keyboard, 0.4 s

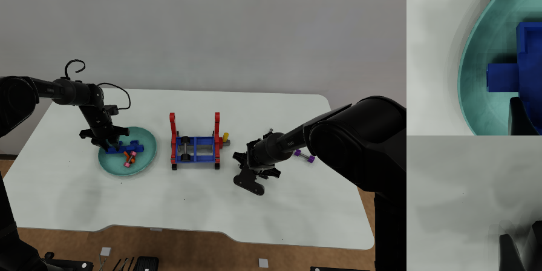R 171 640 320, 17 93 32, -88 0 47, 40. L -305 608 383, 1 99 -11, 100 0 7, 27. Camera 658, 0 82 58, 100 0 0

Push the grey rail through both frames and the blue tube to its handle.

R> x40 L> x27
